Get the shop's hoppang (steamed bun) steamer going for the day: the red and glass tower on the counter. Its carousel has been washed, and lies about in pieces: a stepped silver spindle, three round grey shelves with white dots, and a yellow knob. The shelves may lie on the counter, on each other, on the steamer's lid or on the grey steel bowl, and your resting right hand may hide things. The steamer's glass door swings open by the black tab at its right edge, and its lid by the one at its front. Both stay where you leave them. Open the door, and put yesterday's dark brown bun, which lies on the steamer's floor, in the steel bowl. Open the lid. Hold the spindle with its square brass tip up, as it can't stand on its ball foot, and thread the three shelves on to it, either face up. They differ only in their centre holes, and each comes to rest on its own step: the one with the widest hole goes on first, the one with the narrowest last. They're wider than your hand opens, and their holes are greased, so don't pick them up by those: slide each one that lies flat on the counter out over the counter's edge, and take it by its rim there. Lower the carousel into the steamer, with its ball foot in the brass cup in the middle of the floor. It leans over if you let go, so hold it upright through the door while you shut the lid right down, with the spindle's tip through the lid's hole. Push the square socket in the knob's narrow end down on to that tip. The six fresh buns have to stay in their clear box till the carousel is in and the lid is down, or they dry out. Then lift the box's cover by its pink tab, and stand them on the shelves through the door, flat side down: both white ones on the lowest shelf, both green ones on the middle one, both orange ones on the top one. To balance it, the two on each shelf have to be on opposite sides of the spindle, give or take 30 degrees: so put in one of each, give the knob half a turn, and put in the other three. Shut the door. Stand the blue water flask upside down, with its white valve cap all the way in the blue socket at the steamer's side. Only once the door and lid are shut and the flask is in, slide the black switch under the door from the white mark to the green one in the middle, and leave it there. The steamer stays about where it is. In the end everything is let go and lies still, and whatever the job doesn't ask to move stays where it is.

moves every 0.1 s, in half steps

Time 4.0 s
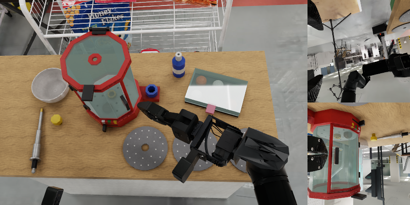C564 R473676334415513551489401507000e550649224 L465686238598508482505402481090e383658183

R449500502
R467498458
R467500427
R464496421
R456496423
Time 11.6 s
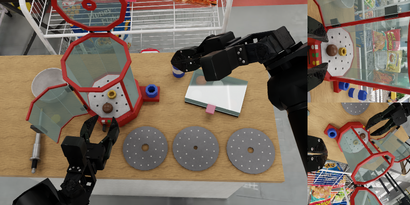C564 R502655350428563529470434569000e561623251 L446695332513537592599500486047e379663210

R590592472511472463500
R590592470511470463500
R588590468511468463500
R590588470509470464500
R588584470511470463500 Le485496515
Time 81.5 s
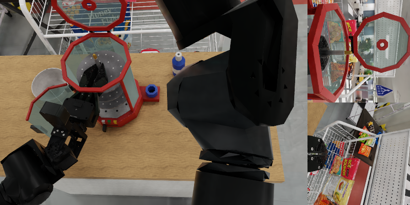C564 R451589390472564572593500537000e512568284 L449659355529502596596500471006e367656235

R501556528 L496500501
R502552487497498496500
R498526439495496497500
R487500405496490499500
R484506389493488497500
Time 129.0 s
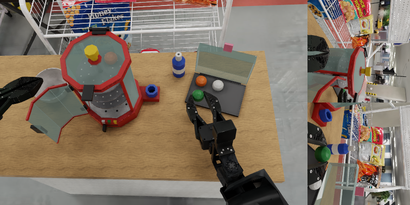C564 R514690346477518596597500523036e557645209 L408663344580522555557496418000e338639224

R381462454504494501490 L484620448503538495500
R381464452504494501490 L486614450505536497500
R376466449502492502490 L491600455504532497500
R377466447502492502490 L494584460504528497500
R378464449502492502490 L497558474504520499500
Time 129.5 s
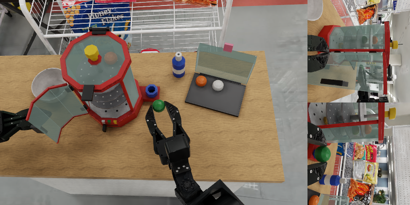C564 R485681334473515595596499528036e552649205 L406687331594518529530499405000e348647231

R378468449502492500490 L499540484502512500500
R377464455502490500490 L499516494
R374462460502488502490e451532498 L500506500
R382466491503486504490e442536517
R387474518501484506490
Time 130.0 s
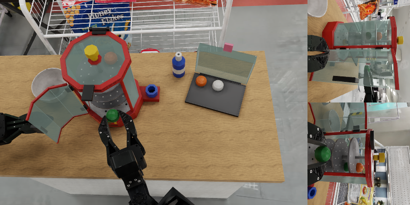C564 R457674326465513593593499536036e542655205 L406690330595517526526500403000e351648234

R426484547502490502490
R455498560
R472504565
R472504563
R479506549
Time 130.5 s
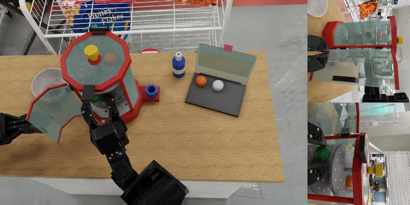C564 R443671341461512591592500540036e530660219 L406690330595517526526500403000e351648234

R485508536
R490508520
R493506514
R495504507
R496502503
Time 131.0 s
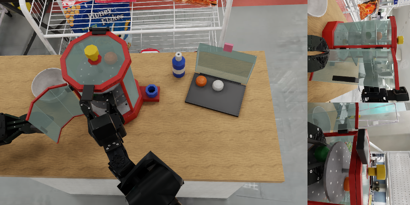C564 R442672346461512591592500540036e527661223 L406690330595517526526500403000e351648234

hold
hold
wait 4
R500500498500500500514
R500500498500500500513
R502500498500500500510
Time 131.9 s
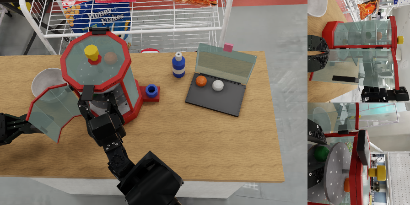C564 R441672346460512591592500540045e528661222 L406690330595517526526500403000e351648234

hold
R516500468
R528500437
R550502411
R566500401500502502500
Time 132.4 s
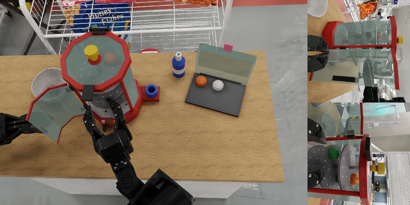C564 R449673332460512591592500540047e536658213 L406690330595517526526500403000e351648234

R595520453498506498500
R611534505498510498500
R628538538497512496500
R625548536495508497500
R627542544497508496500
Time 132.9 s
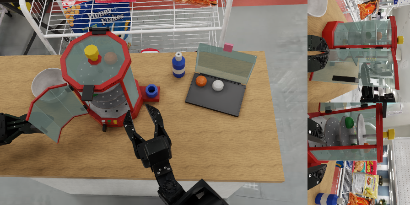C564 R476682334466516593594500534047e548652206 L406690330595517526526500403000e351648234

R625546545497508496500e518488498
R623542547497506496500e511492502
R626544549498508498500
R628540550498510498500
R629538552497510496500
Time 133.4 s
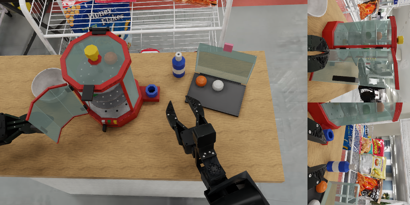C564 R506693346471519594596501529047e551650208 L406690330595517526526500403000e351648234

R629534552497512496500
R628536550498514498500
R614532543498514498500
R601528535496514499500
R572516525498510498500
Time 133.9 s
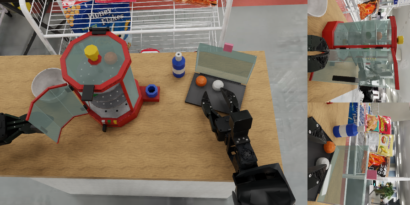C564 R531701356480522596598500520047e551650215 L406690330595517526526500403000e351648234

R550510517500508498500
R524504508
R509498504
R503494504
R502496502
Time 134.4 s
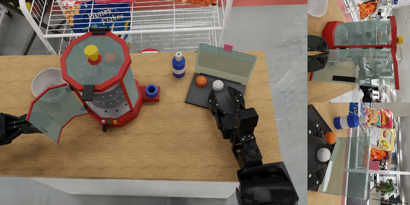C564 R537702358484522596599500517047e550651218 L406690330595517526526500403000e351648234

R502496502
R502496502
R502496502
R502496502
R502496502
R502496502
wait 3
R499512515
R496526531
R494536532
R495534527
R499522515498500500480
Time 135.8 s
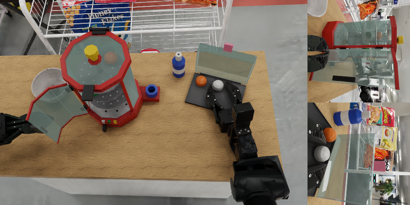C564 R536707365484522596599500517045e544653225 L406690330595517526526500403000e351648234

R498510502498500500480
R500504498498500500484
R498504498498500500492
R499504496500500500492
R499504496500500500492
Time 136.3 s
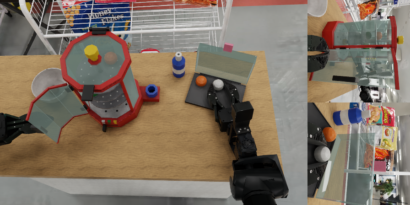C564 R536707365484522596599500516036e544653226 L406690330595517526526500403000e351648234

R499508496
R499508496
R480466480500496500490
R462426465502492502490
R423432452509486502490
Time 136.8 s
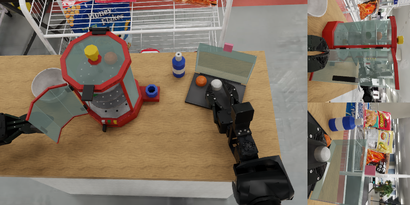C564 R533701362482521596598500518036e549651220 L406690330595517525526500403000e351648234

R389466442509482502490
R374490431504484501490
R379484432504488501490
R381478432502490502490
R381480432500492502490
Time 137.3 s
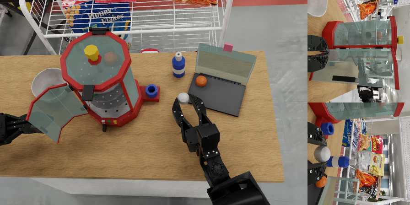C564 R503693345472515595596499529036e549651208 L406690330595517525526500403000e351648234

R379480432500492502490e477512456
R377480433499492504490e469516457
R379478436499494504490
R380476440
R373480447498494502490
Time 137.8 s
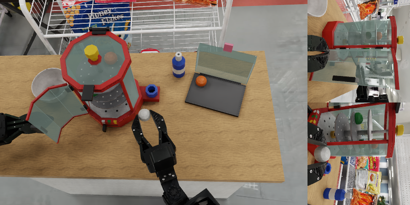C564 R477687332468514594595499532036e543654200 L406690330595517525526500403000e351648234

R370480452498492502490
R376482484502490502490
R382486513507486503490
R421496542504492501490
R454504556e452520548
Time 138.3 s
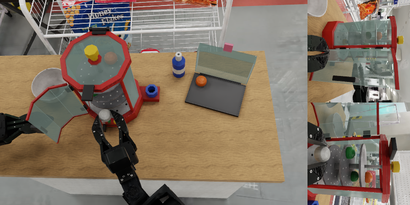C564 R448683332461511591592500540036e529661207 L406690330595517525526500403000e351648234

R470506563
R472506563
R481506549
R484506534
R489510518e502496532
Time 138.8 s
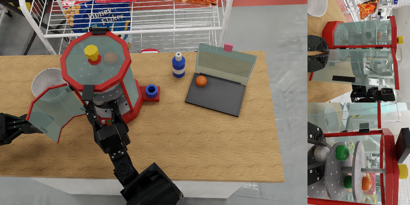C564 R443683344461511591592500539036e521663216 L406690330595517525526500403000e351648234

R490508512e510496529
R495506503
R496506499
R498506498
R498504498
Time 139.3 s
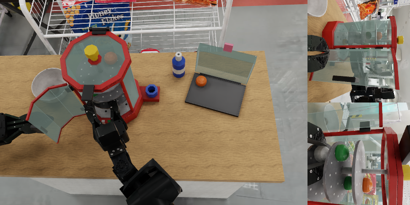C564 R442684346461512591592500539036e522662220 L406690330595517525526500403000e351648234

R497504496
R497504496
R497504496
R497504496
R497504496
R500502498
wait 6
R500502498500500500514
R500502498500500500513
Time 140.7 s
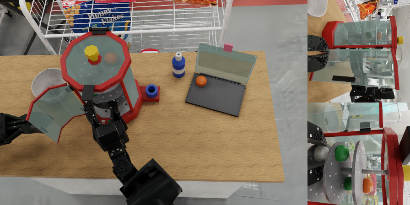C564 R442684346461512591592500540040e523662220 L406690330595517525526500403000e351648234

R500502498500500500510
Re514496509
R513500473e533494490
R523496449
R535496418
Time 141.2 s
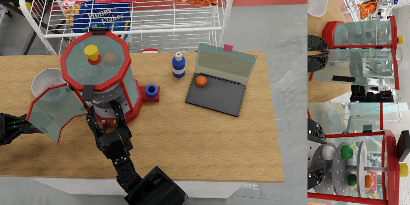C564 R446684338461512591592500539047e529661216 L406690330595517525526500403000e351648234

R544496402
R574504441496504501500
R600510489494508499500
R615510526498510498500
R609516538498510500500e526484487
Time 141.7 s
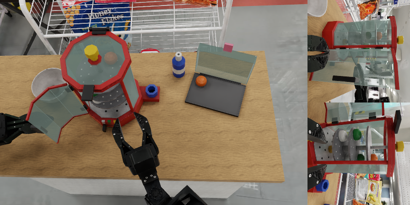C564 R464687330464515592593501536047e543655206 L406690330595517525526500403000e351648234

R609522548496510501500e518490497
R610524554496508501500
R610524560498506498500
R608524564500508498500
R607524565500510498500
